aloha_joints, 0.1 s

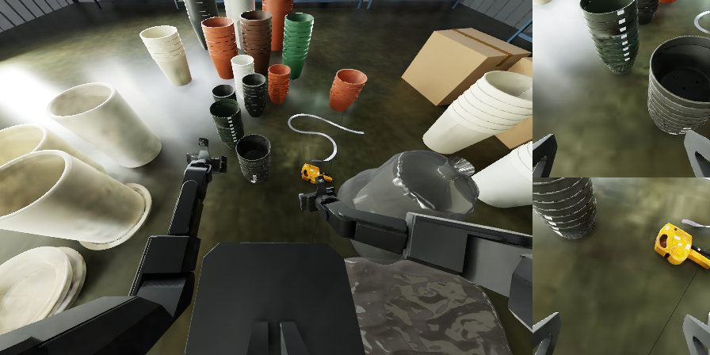R joints -23 37 80 -93 -61 -45 8, 488 -167 368, 69 16 -71, 24 -97 0, 99. L joints 6 -8 0 86 0 -1 -33, 612 266 466, 85 7 -52, 0 -99 -14, 99. Torso joints 220. Base. Camera 218 24 973, 50 1 -86, 1 -100 -1
[0.105, -0.147, -0.007, 1.496, 0.006, -0.009, -0.581, 0.99, -0.409, 0.647, 1.390, -1.624, -1.062, -0.779, 0.139, 0.99, 0.220, 0.000, 0.000, 0.000]

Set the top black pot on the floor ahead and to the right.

[0.105, -0.147, -0.007, 1.496, 0.006, -0.009, -0.581, 0.99, -0.409, 0.647, 1.390, -1.624, -1.062, -0.779, 0.139, 0.99, 0.220, 0.010, 0.002, 0.004]
